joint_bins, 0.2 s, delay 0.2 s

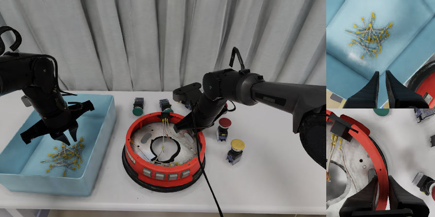R joints 22 123 -90 3 46 -8, 447 -109 74, 28 14 -95, 46 -89 1, 16. L joints -12 106 -80 0 64 -50, 371 220 127, 12 -2 -99, 61 -79 8, 10. Camera -2 -16 552, 75 0 -66, -1 -100 -1

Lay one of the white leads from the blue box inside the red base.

130 131 132 121 121 134 1 128 128 128 128 128 128 25
